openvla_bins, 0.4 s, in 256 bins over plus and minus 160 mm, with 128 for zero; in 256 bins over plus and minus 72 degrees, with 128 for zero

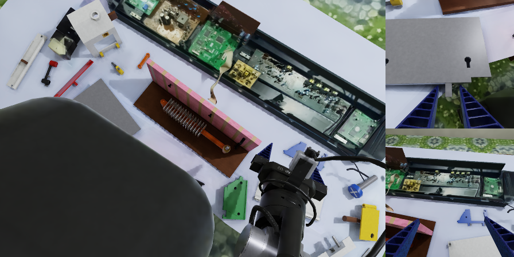R 234 63 770, 34 -61 72, 91 41 -8, 103. L -314 43 985, 59 -31 75, 63 76 -17, 35. Camera 989, 0 -18 -98

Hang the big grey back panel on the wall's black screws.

128 128 128 128 128 128 255 128 128 130 128 128 128 73
